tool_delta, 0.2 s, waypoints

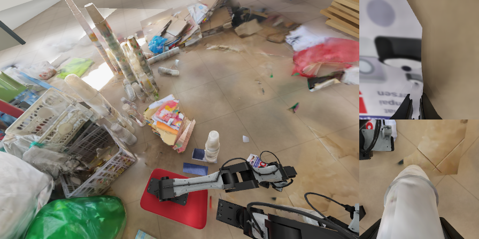R 406 635 -95, 14 96 23, 83 1 -55, 48. L 336 950 88, -1 100 1, -50 0 -87, 8. Camera 964, -14 86 49, 99 16 0

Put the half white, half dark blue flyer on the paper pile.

R500500500499499500483 L495503469497499499492
